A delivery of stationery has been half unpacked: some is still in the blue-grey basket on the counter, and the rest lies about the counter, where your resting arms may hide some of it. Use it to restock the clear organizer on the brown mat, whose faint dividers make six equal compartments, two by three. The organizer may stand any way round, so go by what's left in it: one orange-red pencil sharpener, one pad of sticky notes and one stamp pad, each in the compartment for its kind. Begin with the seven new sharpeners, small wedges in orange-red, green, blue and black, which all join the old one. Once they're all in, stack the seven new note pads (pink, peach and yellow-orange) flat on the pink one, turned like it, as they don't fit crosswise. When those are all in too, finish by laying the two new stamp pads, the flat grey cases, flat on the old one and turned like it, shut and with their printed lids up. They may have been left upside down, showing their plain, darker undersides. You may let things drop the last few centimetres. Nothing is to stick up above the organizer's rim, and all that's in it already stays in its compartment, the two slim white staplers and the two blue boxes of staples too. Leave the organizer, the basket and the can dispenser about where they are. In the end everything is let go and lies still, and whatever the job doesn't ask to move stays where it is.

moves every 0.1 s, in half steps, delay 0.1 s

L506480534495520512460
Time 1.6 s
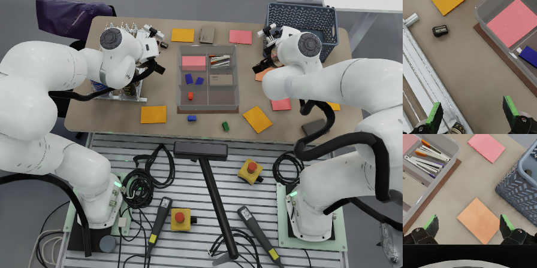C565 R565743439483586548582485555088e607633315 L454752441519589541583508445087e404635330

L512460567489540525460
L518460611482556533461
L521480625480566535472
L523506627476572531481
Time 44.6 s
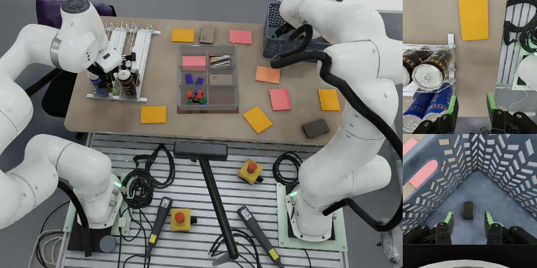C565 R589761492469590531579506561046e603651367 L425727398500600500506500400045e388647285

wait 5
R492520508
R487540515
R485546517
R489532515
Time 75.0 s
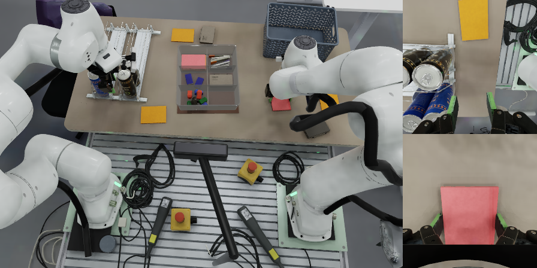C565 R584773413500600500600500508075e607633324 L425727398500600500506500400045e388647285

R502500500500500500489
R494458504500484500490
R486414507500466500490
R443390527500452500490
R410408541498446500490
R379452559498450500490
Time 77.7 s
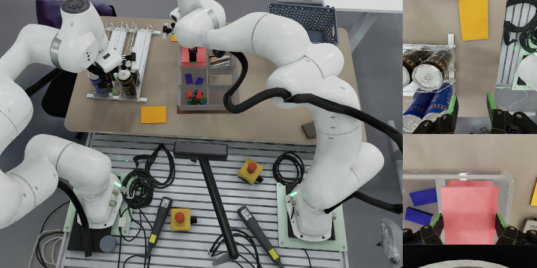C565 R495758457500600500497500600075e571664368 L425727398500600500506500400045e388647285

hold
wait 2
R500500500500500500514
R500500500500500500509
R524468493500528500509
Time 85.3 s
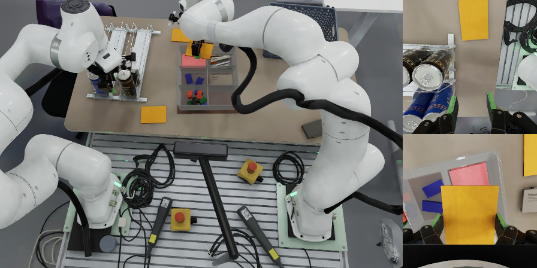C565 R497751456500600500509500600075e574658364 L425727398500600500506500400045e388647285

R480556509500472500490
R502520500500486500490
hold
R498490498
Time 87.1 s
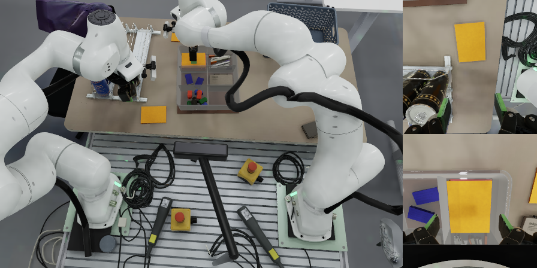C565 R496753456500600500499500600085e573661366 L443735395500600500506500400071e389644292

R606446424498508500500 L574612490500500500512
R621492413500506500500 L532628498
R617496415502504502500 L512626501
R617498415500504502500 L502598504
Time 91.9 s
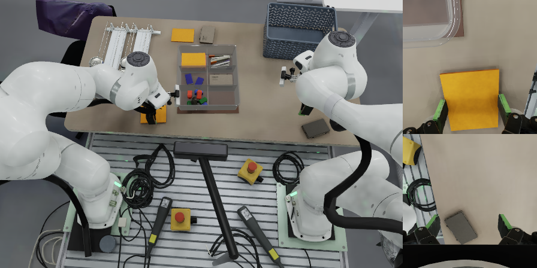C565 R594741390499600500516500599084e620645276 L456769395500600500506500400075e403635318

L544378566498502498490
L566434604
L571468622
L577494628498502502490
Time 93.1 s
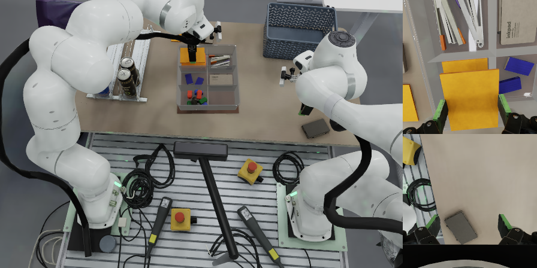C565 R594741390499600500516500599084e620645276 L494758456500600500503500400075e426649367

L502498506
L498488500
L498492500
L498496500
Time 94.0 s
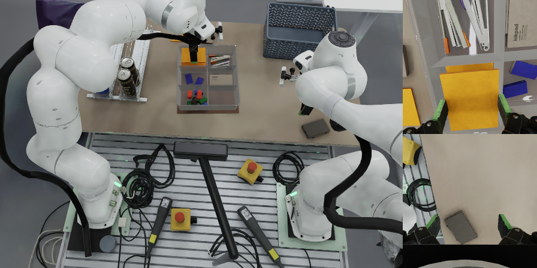C565 R594741390499600500516500599084e620645276 L495758457500600500503500400075e427650368

hold
L500500500500502500514
L500498500500502500509
L489472527498502500509
L481446555
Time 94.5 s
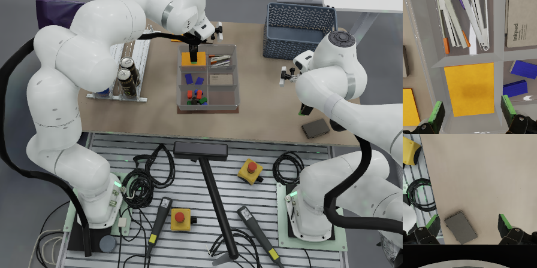C565 R594741390499600500516500599084e620645276 L494757458500600500502500400083e427651370

L467456598498504500500
L465492618498506500500
L463530630498506500500
L463534628500506500500
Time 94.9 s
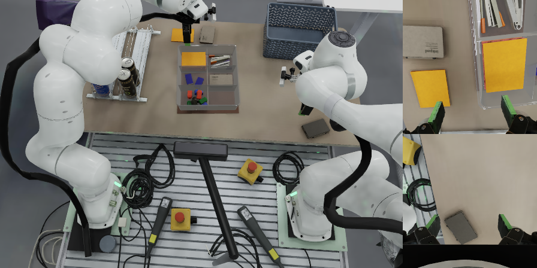C565 R594741390499600500516500599084e620645276 L486753481500600500499500400083e427660379

L472548602500506500500
L478570579500506500500
L492578542
L497566520
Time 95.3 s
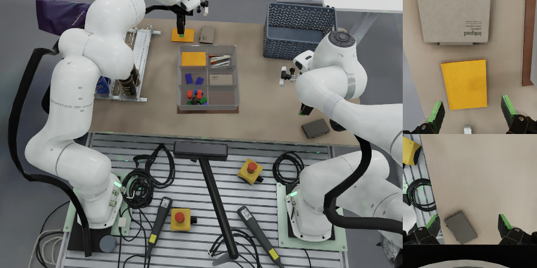C565 R594741390499600500516500599084e620645276 L481764496500600499496499400083e429673391

L502526502
L500506502
hold
hold
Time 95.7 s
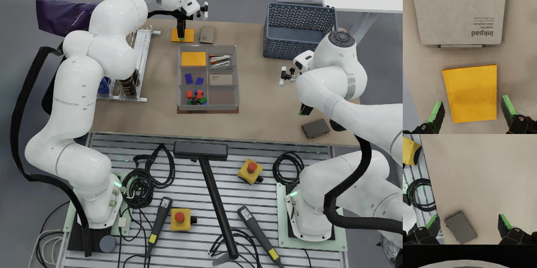C565 R594741390499600500516500599084e620645276 L481769498500600500496500400083e430677393

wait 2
L500510500
L500520498
L500520500
L500514502
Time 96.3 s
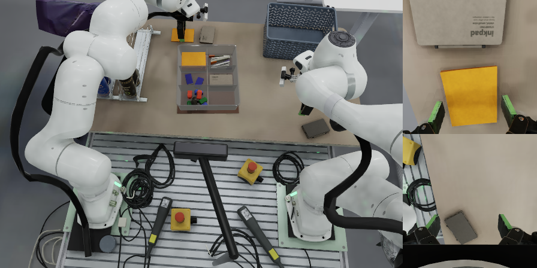C565 R594741390499600500516500599084e620645276 L481772498500600500496500400083e430678394

L500506502
L500506502
L500504502
hold
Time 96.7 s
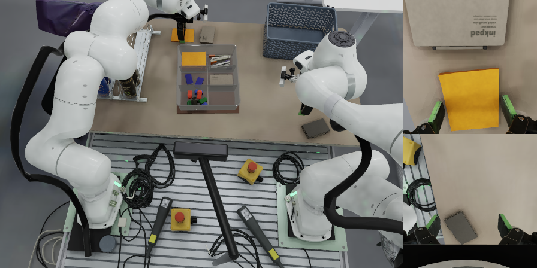C565 R594741390499600500516500599084e620645276 L481774498500600500496500400083e430678394

hold
hold
L500498500500500500481
L500498500500500500481
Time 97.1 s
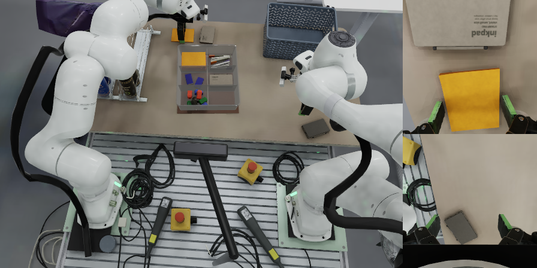C565 R594741390499600500516500599084e620645276 L481773498500600500496500400081e430678394

L500498500500500500484
L502504498498500500489
L502502498500500500489
L502502498500500500489
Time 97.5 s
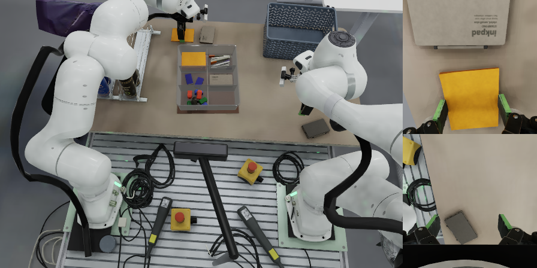C565 R594741390499600500516500599084e620645276 L481773498500600500496500400075e430678394

hold
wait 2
L502454496
L504406492
L512368457498496500490
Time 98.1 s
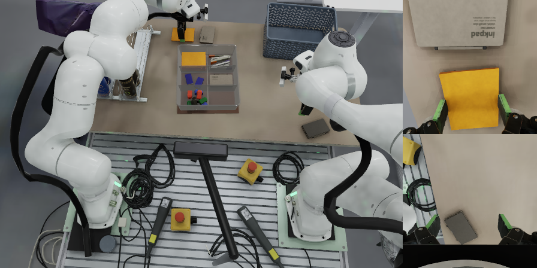C565 R594741390499600500516500599084e620645276 L481769498500600500496500400075e430676392

L522374425498494500490
L538440384500494500490
L543484365
L540524364502494500490
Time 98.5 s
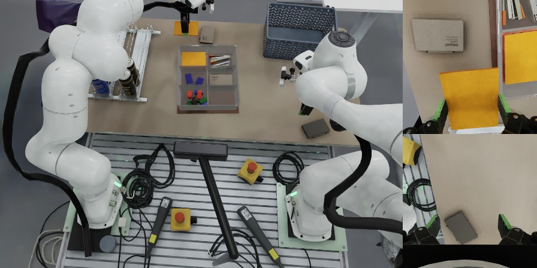C565 R594741390499600500516500599084e620645276 L488749480499600499499499400075e428661381

L537530376502494498490
L523538417
L511544451500496498490
L501526488
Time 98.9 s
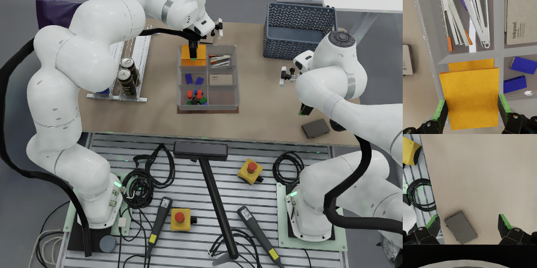C565 R594741390499600500516500599084e620645276 L494757457500600499502499400075e427650369

L502504500
L502490502
L498492500
hold
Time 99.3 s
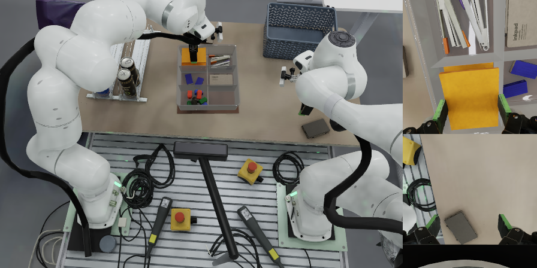C565 R594741390499600500516500599084e620645276 L495758457500600499502499400075e427650369

L500496500
L500496502
hold
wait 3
L500500500500500500514
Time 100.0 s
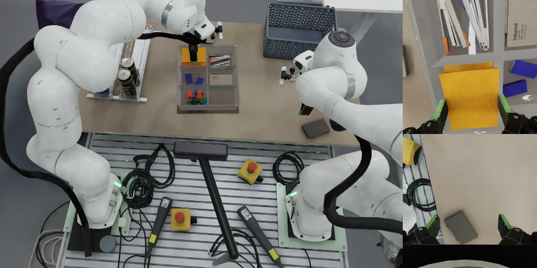C565 R594741390499600500516500599084e620645276 L495758457500600499503499400075e427650369

L500500500500500500508
L507468518506470500508
L514434537512438497500
L528442577518420495500
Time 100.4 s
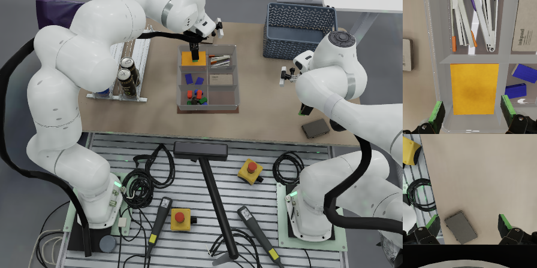C565 R594741390499600500516500599084e620645276 L496754460501600502519502402083e428651369

L536480602516412493500
L547528632515410489500
L552536637515412487500
L545540618517414485500
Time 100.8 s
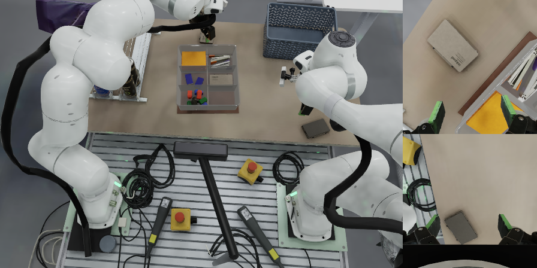C565 R594741390499600500516500599084e620645276 L503751481503599514575507434083e434659376

L538552600515418483500
L523566559511438485500
L512568531509456487500
L502534508506478494500
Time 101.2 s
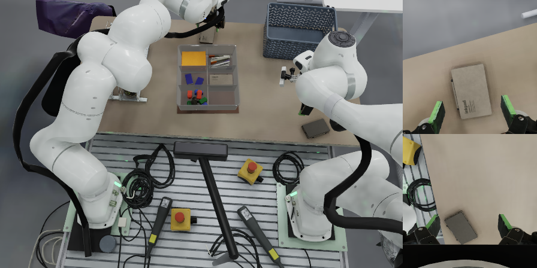C565 R594741390499600500516500599084e620645276 L510763498503597525598501482083e443673384

L498508500
L498494500
hold
hold
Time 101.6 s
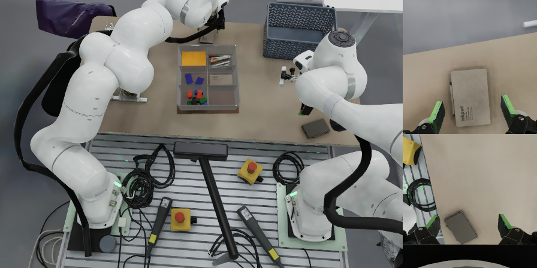C565 R594741390499600500516500599084e620645276 L510765499503596527599500488083e444674384

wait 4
L500506502500500500494
L500512504500500500494
L500524508500500500495
L501528510
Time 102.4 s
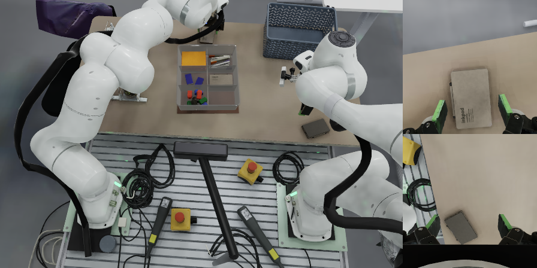C565 R594741390499600500516500599084e620645276 L510768499503596527599500487077e444675384

L500520508
L502510504
hold
hold
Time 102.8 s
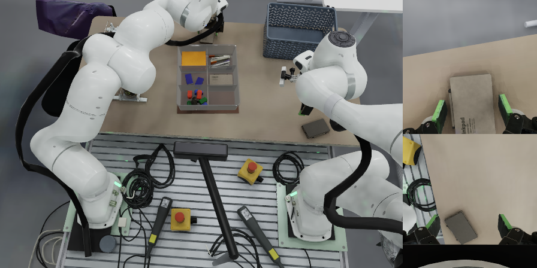C565 R594741390499600500516500599084e620645276 L510771500503596527599500487077e445677385

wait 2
L502500500500500500471
L500500500500500500471
L500500500500500500474
L500500500500500500484
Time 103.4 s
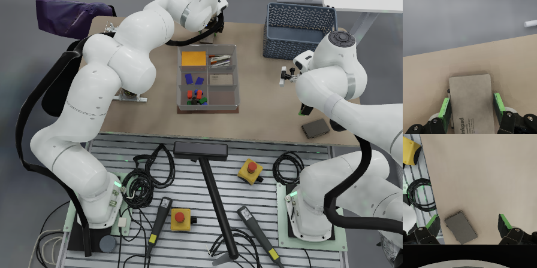C565 R594741390499600500516500599084e620645276 L510771500503596527599500487059e445677385

L500500500500500500489
L500500500500500500489
L500456492498510500489
L499412484496520502490
L501378454494536502490
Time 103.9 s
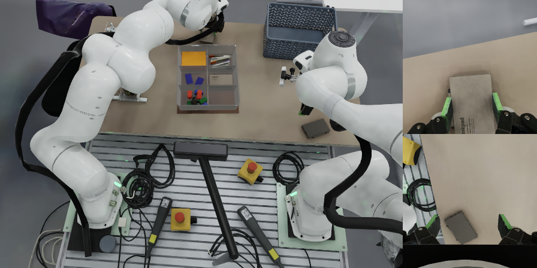C565 R594741390499600500516500599084e620645276 L510767500504596526598500482059e444675384

L506382430492548504490
L518428393492564502490
L523456377492574500490
L528494362496576498490
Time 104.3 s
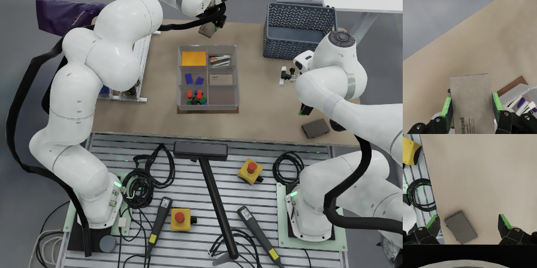C565 R594741390499600500516500599084e620645276 L514745480512598517579501439059e436659375

L527514366498576496490
L531532366500574494490
L529534368500572492490
L527536378504566492490
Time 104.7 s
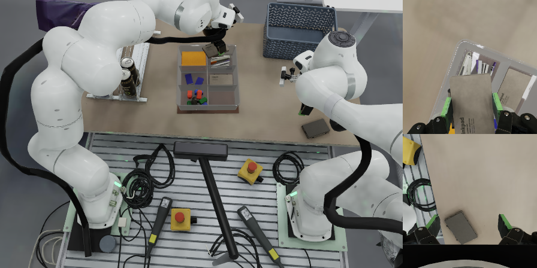C565 R594741390499600500516500599084e620645276 L520749455520598507540498408059e430650367

L528538386503560490490
L524542427504538492490
L518544459502520496490
L507524490502508498490
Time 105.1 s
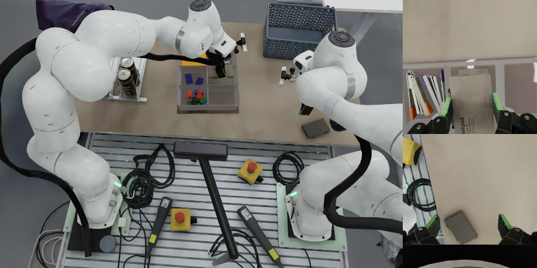C565 R594741390499600500516500599084e620645276 L526758435527596500504499400059e428647362

L502508498
L496496502
L498498498
L500500496
